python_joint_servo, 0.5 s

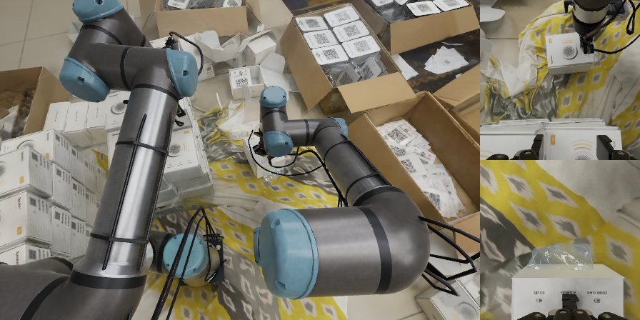R joints 87 -100 132 -118 -91 -17, 345 -91 109, -7 -2 -100, -25 97 0, 0. L joints 76 -110 97 -84 -104 -113, 372 181 410, 4 -25 -97, -99 -15 0, 56. Camera -111 41 973, 46 -2 -89, -9 -100 -2
right.servo_j([1.521, -1.746, 2.306, -2.061, -1.596, -0.305])
right.gripper.move(0.000)
left.servo_j([1.331, -1.918, 1.701, -1.457, -1.810, -1.977])
left.gripper.move(0.056)

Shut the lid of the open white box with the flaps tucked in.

right.servo_j([1.499, -1.805, 2.386, -2.118, -1.588, -0.328])
